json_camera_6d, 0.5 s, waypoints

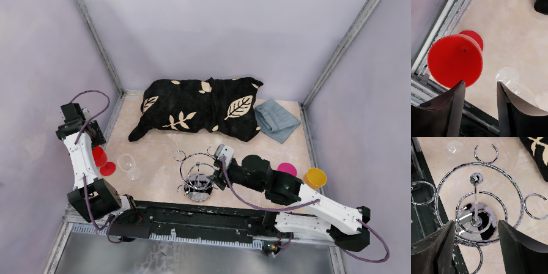R 25 119 742, -82 -19 54, 47 -77 44, 49. L -462 32 894, -26 8 96, 88 -40 27, 34. Camera 1000, 1 -54 -84
{"right": {"position": [0.025, 0.119, 0.742], "rotation": [-0.328, -0.611, -0.720, 0.466, -0.768, 0.439], "gripper": 0.049}, "left": {"position": [-0.462, 0.032, 0.894], "rotation": [-0.402, -0.915, -0.034, 0.877, -0.396, 0.273], "gripper": 0.034}}

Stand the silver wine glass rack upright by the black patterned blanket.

{"right": {"position": [0.027, 0.125, 0.746], "rotation": [-0.315, -0.643, -0.698, 0.487, -0.741, 0.462], "gripper": 0.048}, "left": {"position": [-0.459, 0.038, 0.895], "rotation": [-0.419, -0.908, -0.004, 0.875, -0.404, 0.267], "gripper": 0.034}}
